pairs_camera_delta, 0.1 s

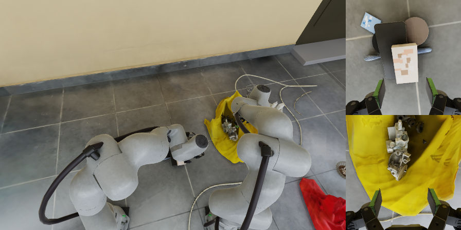R 452 59 1249, -3 56 83, 90 -34 26, 82. L 64 256 1192, -21 39 90, 97 -3 24, 74. Camera 1224, 3 -57 -82

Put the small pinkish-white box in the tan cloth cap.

R: position x=+0 y=+0 z=+0 grip=+1 | L: position x=-7 y=+12 z=+35 rotation rx=+0.5 ry=-2.3 rz=+0.5 grip=+1
